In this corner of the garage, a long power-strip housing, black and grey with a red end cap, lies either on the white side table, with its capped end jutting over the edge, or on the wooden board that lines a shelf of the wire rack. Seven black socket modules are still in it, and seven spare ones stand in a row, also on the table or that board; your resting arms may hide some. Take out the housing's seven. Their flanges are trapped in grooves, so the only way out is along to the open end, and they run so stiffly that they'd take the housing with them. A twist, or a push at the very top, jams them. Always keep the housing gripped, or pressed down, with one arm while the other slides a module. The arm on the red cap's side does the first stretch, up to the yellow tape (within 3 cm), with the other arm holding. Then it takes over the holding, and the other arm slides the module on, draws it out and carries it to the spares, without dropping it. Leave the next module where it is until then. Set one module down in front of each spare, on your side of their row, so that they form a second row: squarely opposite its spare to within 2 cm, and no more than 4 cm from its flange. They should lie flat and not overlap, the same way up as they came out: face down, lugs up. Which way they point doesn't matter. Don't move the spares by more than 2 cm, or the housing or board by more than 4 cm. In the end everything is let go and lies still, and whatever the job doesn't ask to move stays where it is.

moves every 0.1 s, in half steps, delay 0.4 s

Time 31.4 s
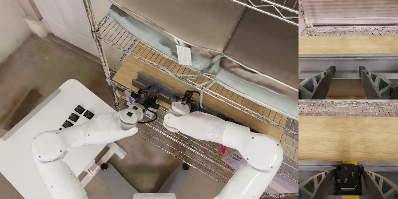C565 R551743363535571562587500451048e591665285 L510744378544540581588500452044e417689290

R542492460504500498500 L517466491496498502500
R565506462504500496500 L532482478489500506500
R564506464506500497500 L544488473486502509500
R564508464506500497500 L547490473486500509500e532496519
R564508464504500496493 L549492474485500508500e536500520
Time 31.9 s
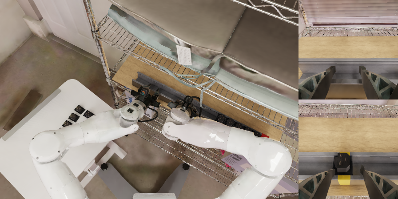C565 R553737353535569563587500451048e597664279 L511739377542545579588500453044e419686291

R564510464503500497493e544502440 L551494471482500508500
R564508464504500498500e541504435 L551494471483500509500
R564506464506500497500 L554490471488500508500
R562510462504500496500 L556494472490500507500
R555510467 L551494474492500506500e547504517
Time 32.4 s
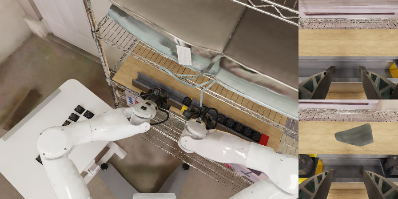C565 R570738345537565566587500451042e610667266 L523738369538560571588499453044e427683295

R539512476503500500500 L550496475493500505500e543510515
R525512485 L547500478
R516512485e503494476 L543500480499502501500
R512508490e495480482 L532500486499500501500
R507512493 L525500488
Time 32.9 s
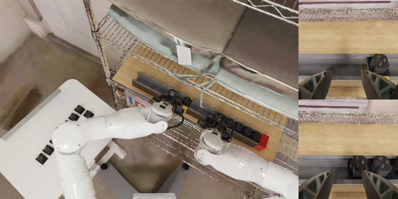C565 R584739338539561569587500451042e620673252 L537736362535568564588500453044e439681299

R500518494 L521498492499500501500
R497518494 L517498494
R496516496e486476509 L513498495
R497514497e485470510 L513498495
R498514496 L513498495497498500500
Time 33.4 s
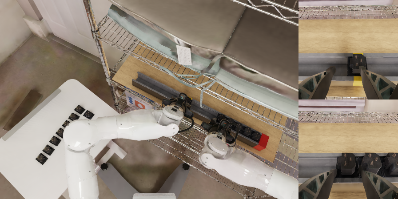C565 R587742335539561569587500450042e621673248 L545737358534570563588500452044e447682301

R498518493 L513498495
R497520492 L508498497
R498518490e492488506 L504498498e503510503
R498518487e493490505 Le500510503
R498518487
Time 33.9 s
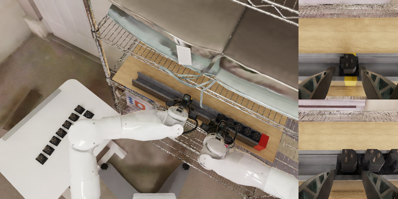C565 R587744336539559571587501451042e620670249 L549737356534571562588499453044e450682301

R498518487
R498518487
R498518487
R498518487
R498518487
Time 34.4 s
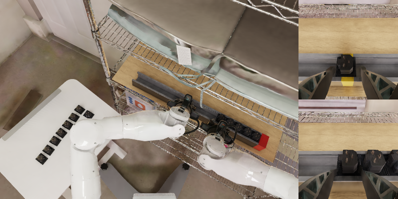C565 R587744336539558571587501451042e619669250 L549736356534571562588500453044e451683302

R498518487
R498518487 L499506507
R498518487 L499512513
R498518487 L504524520
R498518487 L509528522
R498518487 L509530522
R498518487 L509526522
R498518487 L506516514500500500484
R498518487 L503508506500500500484
R498518487 L481504512500500500491
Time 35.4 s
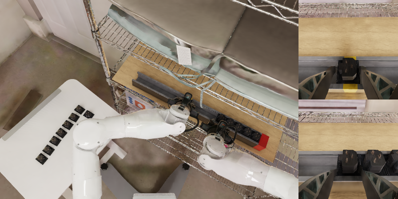C565 R587744336539558571587501451042e619669250 L551741361534571562588500453044e453685302

R498518487 L458504524
R498518487 L436502534
R498518487 L433500534e445516495
R498518487 L432500535e446520494
R498518487 L457500523
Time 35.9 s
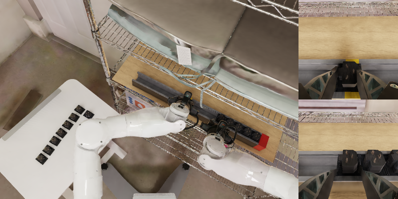C565 R587744336539558571587501451042e619669250 L548744365534571562588500452029e451687302

R498518487 L456498524
R498518487 L446500529
R498518487 L428500540
R498518487 L453500524
R498518487 L451498526
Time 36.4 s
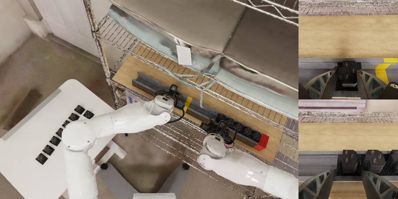C565 R587744336539558571587501451042e619669250 L535744372534571562588500452029e440689301

R498518487 L445500530
R498518487 L428500540e460518487
R498518487 L451498526e473518491
R498518487 L456500524
R498518487 L445498530
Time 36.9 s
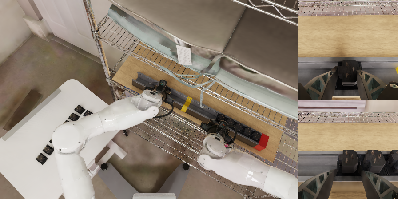C565 R587744336539558571587501451042e619669250 L521744379534571562588500452029e433689298

R498518487 L427500541
R498518487 L450500527
R498518487 L453500524
R498518487 L443498529
R498518487 L425498540
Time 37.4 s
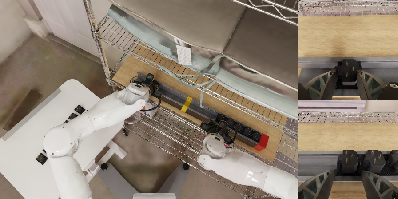C565 R587744336539558571587501451042e619669250 L507744387534571562588500452029e426691296

R498518487 L451498526e487508493
R498518487 L453498527e488508495
R498518487 L446500532500500500495
R498518487 L442498533
R498518487 L443500532500498500486
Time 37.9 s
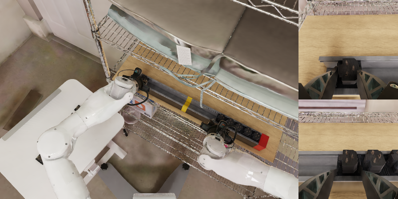C565 R587744336539558571587501451042e619669250 L494744393533571562588500453029e422691294

R498518487 L441500535500498500486
R498518487 L443500532500496500487
R498518487 L452498508500494500490
R498518487 L457494490500490500490
R498518487 L458494463500482500490
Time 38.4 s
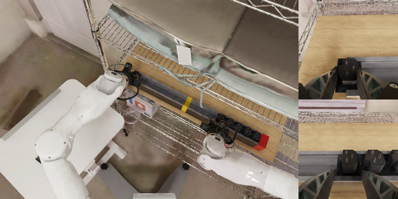C565 R587744336539558571587501451042e619669250 L483744401534571562588500452029e419692292

R498518487 L467496442501476499490
R498518487 L476498440501480499490
R498518487 L478504439499480499490
R498518487 L472502439500476497490
R498518487 L472504439501476499490
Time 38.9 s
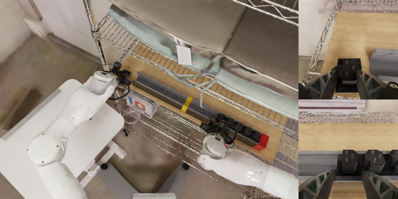C565 R587744336539558571587501451042e619669250 L470743397524571566594501465028e413692288

R498518487 L469512442500476500490
R498518487 L465520443499474499490
R498518487 L469522455499478499490e479520475
R498518487 L466528457500474500490e484524482
R498518487 L460534458501466499490
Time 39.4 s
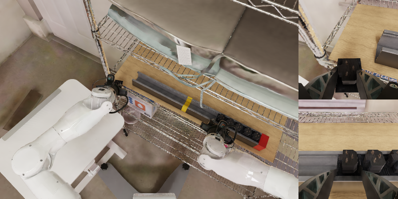C565 R587744336539558571587501451042e619669250 L462744382509570570599500486028e403694279

R498518487 L459544456499464499490
R498518487 L459550462499466499490
R498518487 L474536476499478499490
R498518487 L471536478499478501490
R498518487 L459542476500470500490
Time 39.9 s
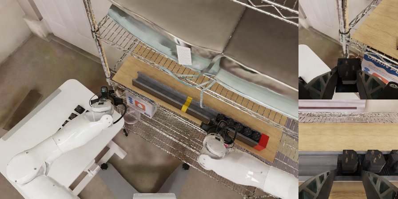C565 R587744336539558571587501451042e619669250 L451752371490570570599500515028e400698275

R498518487 L471542478499478499490
R498518487 L471540478500478500490
R498518487 L461544475500470500490
R498518487 L469542477497478500490
R498518487 L468538481500478500490
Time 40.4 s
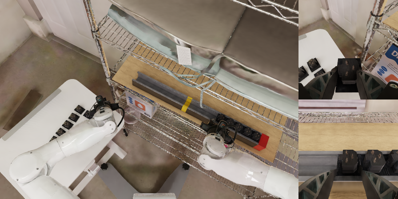C565 R587744336539558571587501451042e619669250 L443762365474571566593500537028e400702274

R498518487 L459546476500470500490
R498518487 L468542479497476500490
R498518487 L468538481500476500490
R498518487 L459544476501470499490
R498518487 L467542477499476501490e507500510
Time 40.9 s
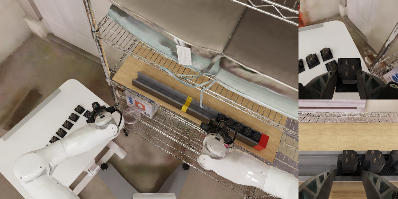C565 R587744336539558571587501451042e619669250 L433772359459571558581500558029e401705275

R498518487 L471536481499478501490e510494512
R498518487 L471532484500478500490
R498518487 L468534481500480500490
R498518487 L478526485500486500490
R498518487 L483520489500488500490
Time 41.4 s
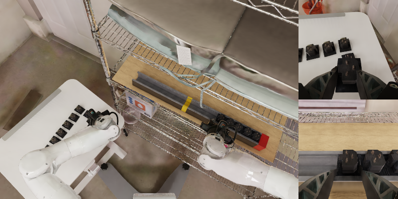C565 R587744336539558571587501451042e619669250 L425782355447571547567500574029e402708277

R498518487 L486516492500488500490e509486514
R498518487 L487516491500488500490e509482514
R498518487 L487508496501492501490
R498518487 L488510495500494500490
R498518487 L491512495500494500490
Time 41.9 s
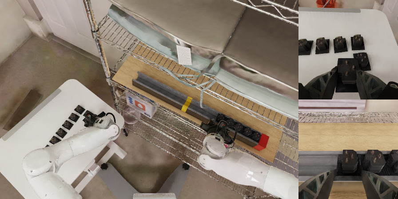C565 R587744336539558571587501451042e619669250 L420789351442571539556500583029e404709278

R498518487 L491512495500492500490e509486511
R498518487 L491512495500492500490e509480514
R498518487 L494502500
R498518487
R498518487
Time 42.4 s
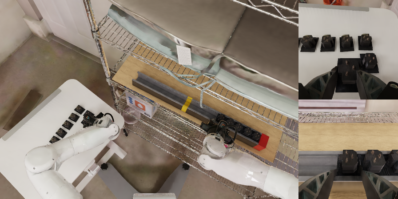C565 R587744336539558571587501451042e619669250 L417792349439571535550500587029e405707280

R498518487
R498518487
R498518487
R498518487
R498518487
R498518487 L489508506
R498518487 L478516512
R498518487 L462534517
R498518487e492486506 L454546523
R498518487e490484505 L469532513
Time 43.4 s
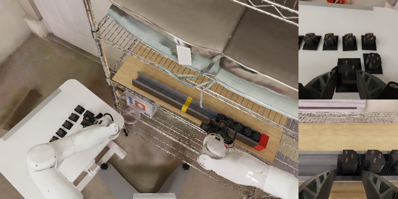C565 R587744336539558571587501451042e618668250 L416792350438570535549500587029e406706282

R498518487 L483530506e507504507
R498518487 L489540506e513510509
R498518487 L487532502
R498518487 L493520499
R498518487 L497510500500500500514
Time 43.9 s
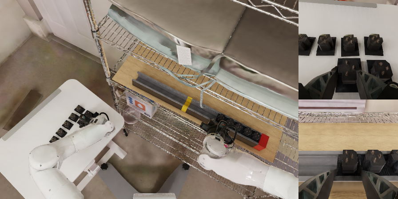C565 R587744336539558571587501451042e618666250 L409801354439571535549499587029e407710282

R498518487e494492503 L499504499
R498518487e494492503
R498518487 L499502499500500500491
R498518487 L499502499500500500490
R498518487 L499502499500500500494
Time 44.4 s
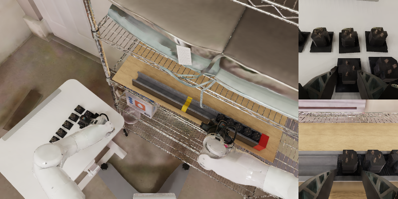C565 R587744336539558571587501451042e617666250 L408805354438570535549500587040e409711283

R498518487
R498518487
R498518487
R498518487 L500498500500500500508
R498518487 L500496500500500500508
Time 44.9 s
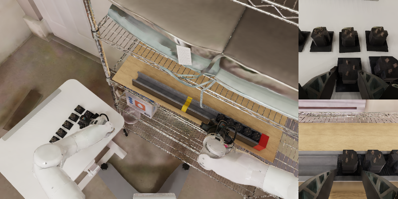C565 R587744336539558571587501451042e617665250 L408806354438570535549500587032e409711283

R498518487 L508474497500502500505
R498518487 L518454492
R498518487 L532442494503508500500
R498518487 L541442494503514500500
R498518487 L542442496503516500500
R498518487e493492505 L550450502504520501500
R498518487e493490505 L558456508506526503500e503464506
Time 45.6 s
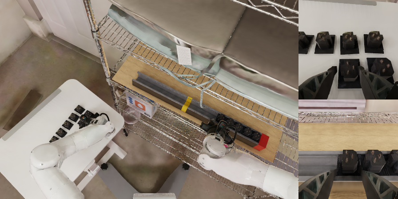C565 R587744336539558571587501451042e617665250 L411798353439570537551499586039e407707282

R498518487 L555462508504526501500e505464507
R498518487 L558462510506526503500
R498518487 L560460512506528503500
R498518487 L560464509504526501500
R498518487 L558462510506526503500
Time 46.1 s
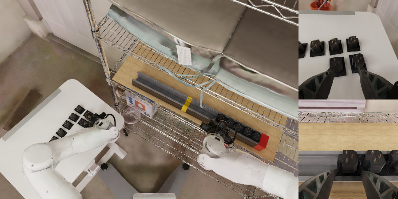C565 R587744336539558571587501451042e616664250 L424786354446568550566496575039e405700281

R498516490 L558462510506528503500
R498516490 L558462510506526503500
R498512490 L557462509506526503500
R498510493 L561462510506528503500
R498506493 L558464510507526501500e507472504
